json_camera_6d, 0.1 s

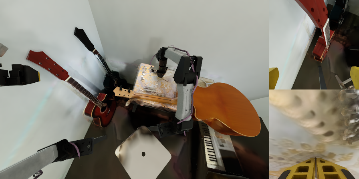R 251 -118 713, 17 61 77, 57 -70 43, 2. L -416 -38 271, -17 1 99, 98 -11 17, 94. Camera 567, 9 -46 -88
{"right": {"position": [0.251, -0.118, 0.713], "rotation": [-0.800, -0.369, 0.472, 0.574, -0.699, 0.427], "gripper": 0.002}, "left": {"position": [-0.416, -0.038, 0.271], "rotation": [-0.107, -0.994, -0.009, 0.979, -0.107, 0.171], "gripper": 0.094}}

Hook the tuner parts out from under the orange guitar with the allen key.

{"right": {"position": [0.251, -0.117, 0.711], "rotation": [-0.801, -0.366, 0.473, 0.574, -0.695, 0.433], "gripper": 0.000}, "left": {"position": [-0.416, -0.038, 0.271], "rotation": [-0.107, -0.994, -0.009, 0.979, -0.107, 0.171], "gripper": 0.094}}
